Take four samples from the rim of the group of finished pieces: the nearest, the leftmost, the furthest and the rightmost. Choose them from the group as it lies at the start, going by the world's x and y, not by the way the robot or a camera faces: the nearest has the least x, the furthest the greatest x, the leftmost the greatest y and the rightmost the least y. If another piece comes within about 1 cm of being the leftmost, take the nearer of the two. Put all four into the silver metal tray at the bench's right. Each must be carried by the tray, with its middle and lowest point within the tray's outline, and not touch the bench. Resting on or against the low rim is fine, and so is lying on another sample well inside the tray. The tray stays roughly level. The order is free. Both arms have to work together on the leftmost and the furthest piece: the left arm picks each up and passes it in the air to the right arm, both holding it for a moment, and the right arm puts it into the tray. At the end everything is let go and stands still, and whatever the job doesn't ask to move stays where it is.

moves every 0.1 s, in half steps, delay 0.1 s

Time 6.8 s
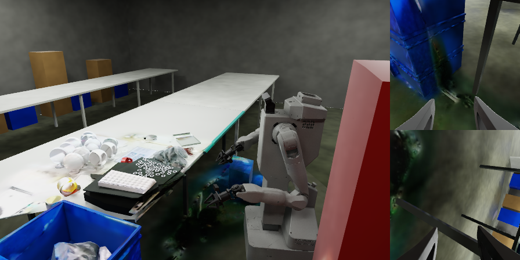C520 R541744729423561485440421488042e660714814 L510743584408531476474501597041e664754615 E500527

R498454502e500452500 L500454502e500454502
R498452502e500452502 L500454500e500454502
R500452502e500452502 L500454500e498454502
R498452502e500452502 L500454502e498454502
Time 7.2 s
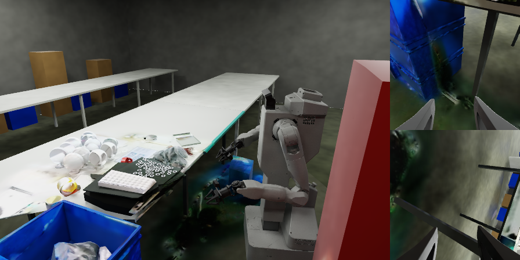C520 R541737729423561485440421488042e660707814 L510736584408531476474501597041e664746615 E500527

R498454502e500454500 L500454502e498454502
R498454502e500454500 L498454500e498454502
R500454502e500454502 L498454502e498454502
R500452502e500452502 L500452502e498454502
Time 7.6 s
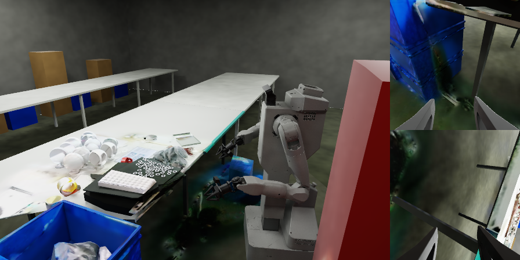C520 R541730729423561485440421488042e660700814 L510729584408531476474501597041e664739615 E500527

R498454502e500452502 L500454502e500454502
R498454502e500454502 L500454502e498454502
R498452502e500454502 L498454502e498456502
R500454500e500454502 L498454500e498456502
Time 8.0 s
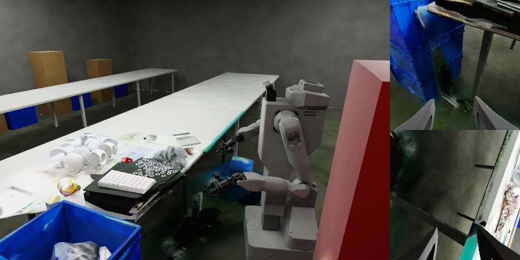C520 R541723729423561485440421488042e660693814 L510722584408531476474501597041e664732615 E500527

R498454502e500452502 L500454500e498454500
R498452502e500452502 L500454502e500454502
R498452502e500452502 L500454502e500454502
R498452502e500452502 L500454502e498454502
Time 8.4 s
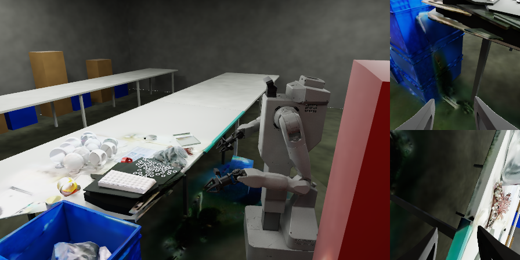C520 R541716729423561485440421488042e660686814 L510715584408531476474501597041e664725615 E500527

R498454502e500452502 L500454500e498454502
R500454502e500454502 L498454500e498456502
R498452502e500454500 L498454500e498456500
R498454502e500454500 L500454502e500454502
